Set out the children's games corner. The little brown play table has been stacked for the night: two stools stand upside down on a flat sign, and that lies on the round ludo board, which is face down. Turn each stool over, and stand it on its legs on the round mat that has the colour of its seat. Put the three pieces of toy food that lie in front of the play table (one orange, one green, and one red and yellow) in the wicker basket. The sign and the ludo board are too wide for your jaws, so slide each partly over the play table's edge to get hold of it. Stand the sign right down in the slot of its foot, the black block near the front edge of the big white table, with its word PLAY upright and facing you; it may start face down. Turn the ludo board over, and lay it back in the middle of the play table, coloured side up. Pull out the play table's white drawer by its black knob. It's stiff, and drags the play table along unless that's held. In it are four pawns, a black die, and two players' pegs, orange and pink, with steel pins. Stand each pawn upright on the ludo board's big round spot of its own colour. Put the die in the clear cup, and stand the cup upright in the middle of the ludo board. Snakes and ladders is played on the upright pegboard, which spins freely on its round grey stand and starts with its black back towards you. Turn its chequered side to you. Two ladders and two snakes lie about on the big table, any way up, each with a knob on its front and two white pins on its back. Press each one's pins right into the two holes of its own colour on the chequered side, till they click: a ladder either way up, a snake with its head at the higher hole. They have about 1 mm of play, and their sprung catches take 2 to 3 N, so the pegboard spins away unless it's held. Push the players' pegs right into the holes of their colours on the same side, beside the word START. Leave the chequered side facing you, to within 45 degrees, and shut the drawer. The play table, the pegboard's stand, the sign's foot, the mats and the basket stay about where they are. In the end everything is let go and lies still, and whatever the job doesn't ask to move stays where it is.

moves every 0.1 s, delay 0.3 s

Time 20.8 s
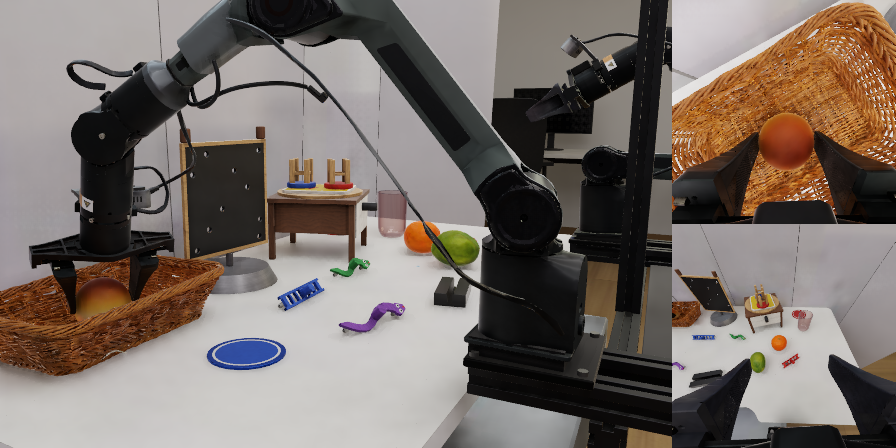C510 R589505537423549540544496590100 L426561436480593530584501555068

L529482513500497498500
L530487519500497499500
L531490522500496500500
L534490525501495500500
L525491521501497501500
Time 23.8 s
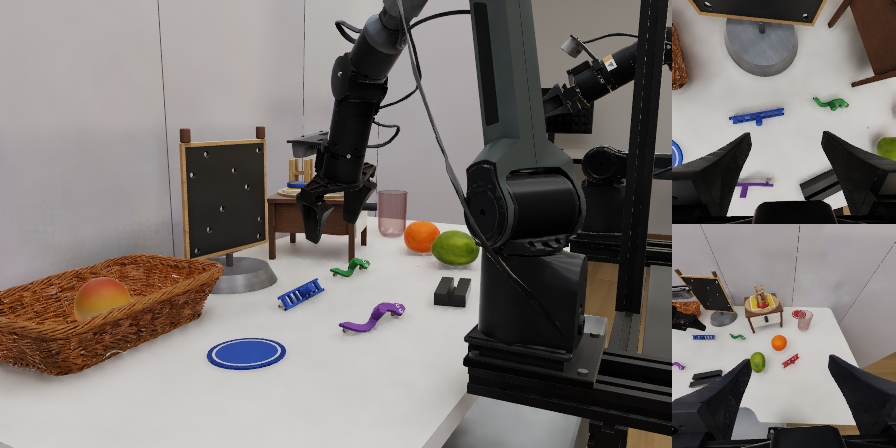C510 R589505537423549540544496590100 L497547479483594529558486580089

L529498522500496499500
L534498525501495499500
L527498520501496500500
L528499520501496500500
L530499522500496500500
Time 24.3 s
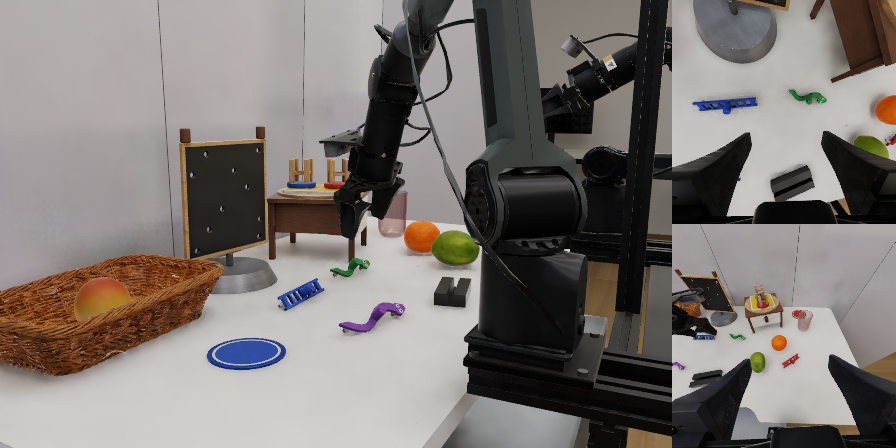C510 R589505537423549540544496590100 L511548490483594530552482584089

L534499525501495499500
L527498520501497500500
L527498520501496500500
L529498522501496500500
L534499525501495499500
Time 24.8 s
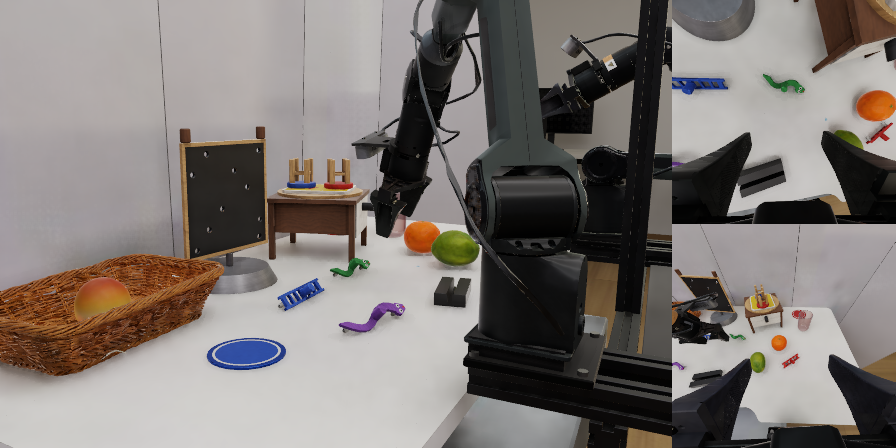C510 R589505537423549540544496590100 L524549498484594530546480587089

L528499519500496500500
L528499519500496500500
L529499521501496500500
L533499524501495500500
L527499519501496500500
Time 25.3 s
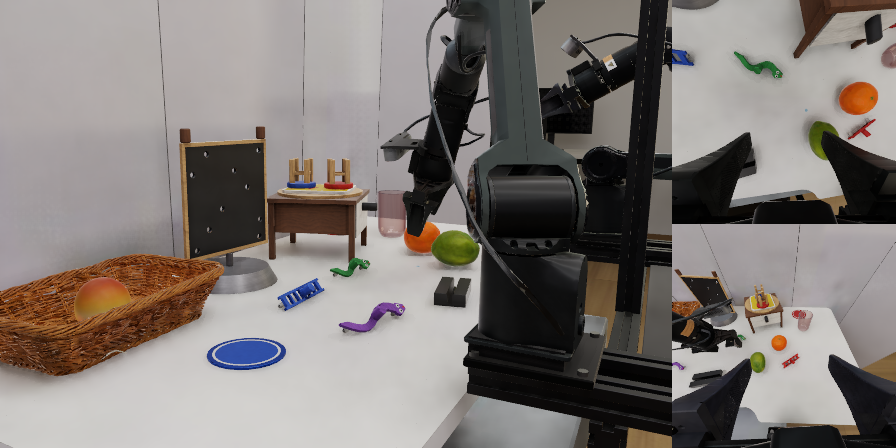C510 R589505537423549540544496590100 L536550507484594530540478589089

L523500516501497501500
L519500514501497501500
L518499513
L515499511500498501500
L513498508
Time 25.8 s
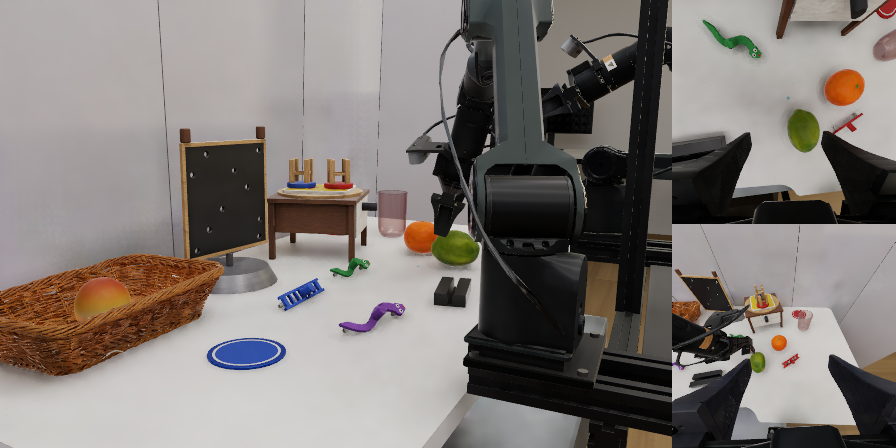C510 R589505537423549540544496590100 L547551515484594530534476591089

L510498507500498501500
L509498506
L509497506
L508497505501499501500
L509497505
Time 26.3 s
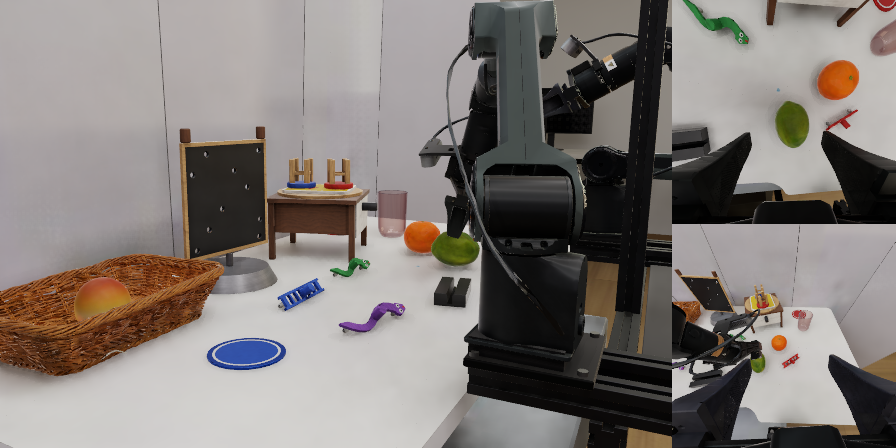C510 R589505537423549540544496590100 L552553519484594530531476592089

L507497504
L505496503
L502496501
L501496500
L501496500
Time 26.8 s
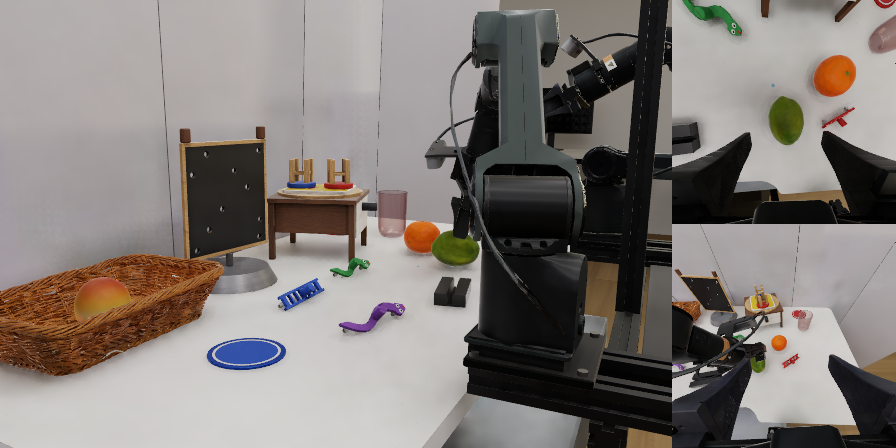C510 R589505537423549540544496590100 L555553521484594530530475592089

L501496500
L501496501
L501496501
L500498501
hold
hold
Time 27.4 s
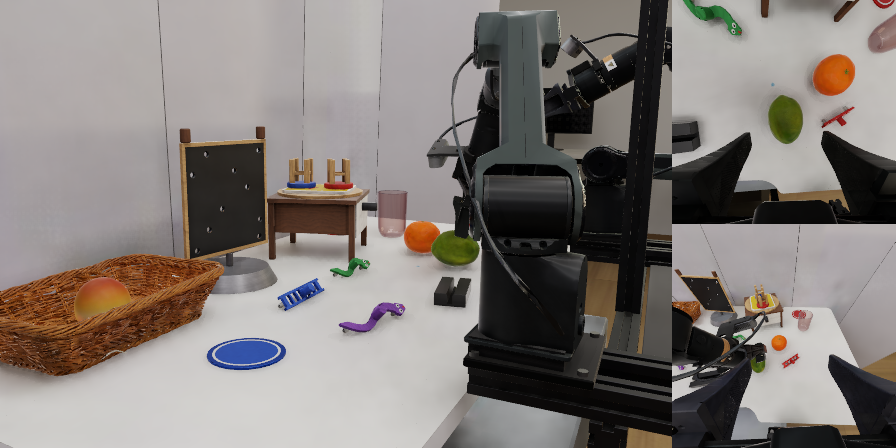C510 R589505537423549540544496590100 L556553521484594530530475592089

hold
L497510504500495500500
L494520508500491500500
L492527509500491500500
L492530509499492500500
L492526508500495500500
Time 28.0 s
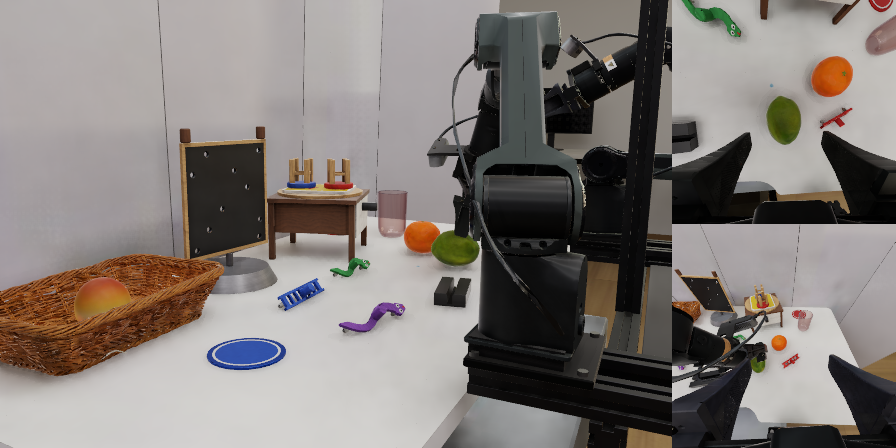C510 R589505537423549540544496590100 L555553522482594531528475593089

L492521509501497500500
L492517508
L492514509
L493508507
L495504505
